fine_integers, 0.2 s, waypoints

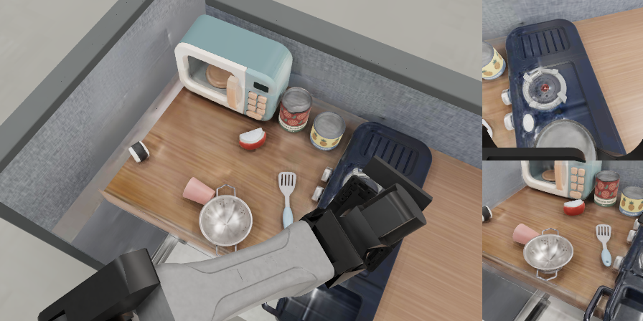R 310 -186 92, 63 -17 -76, -26 -97 0, 58. Camera 64 -106 757, 37 20 -91, 48 -88 0
31025,-18578,9236,28408,-3731,10513,5785

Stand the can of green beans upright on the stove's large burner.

30628,-18258,8568,28461,-3699,10486,1726
